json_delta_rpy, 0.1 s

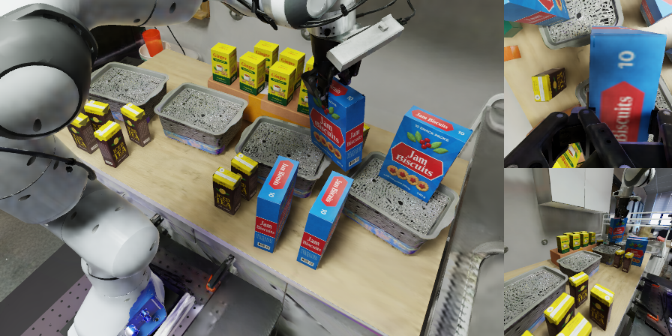R 488 -226 328, 17 -18 -97, -86 45 -23, 46. Camera -161 -398 790, 59 34 -73, 52 -85 2

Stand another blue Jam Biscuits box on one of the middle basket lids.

{"arm": {"position": {"x": 2.9, "y": 14.9, "z": -0.4}, "rotation": {"roll": 0.2, "pitch": 0.4, "yaw": 1.2}, "grip": 0.06}}
